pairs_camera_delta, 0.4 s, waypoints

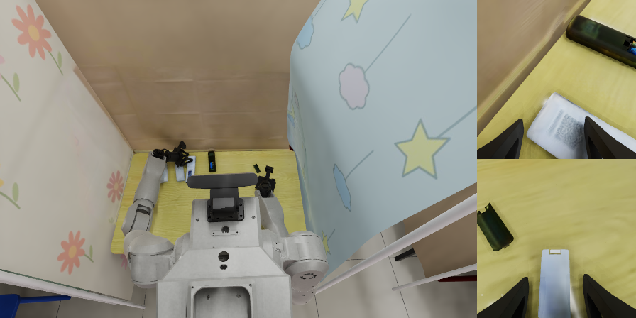R 158 118 1521, 17 -23 96, 96 24 -11, 47. L -296 -8 1611, 70 3 72, 53 66 -54, 52. Camera 1372, -3 -54 -84

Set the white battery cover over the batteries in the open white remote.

R: position x=+0 y=+3 z=+11 rotation rx=+0.7 ry=-0.2 rz=+0.2 grip=+1 | L: position x=-1 y=+7 z=+7 rotation rx=+0.1 ry=+0.0 rz=+0.0 grip=+1
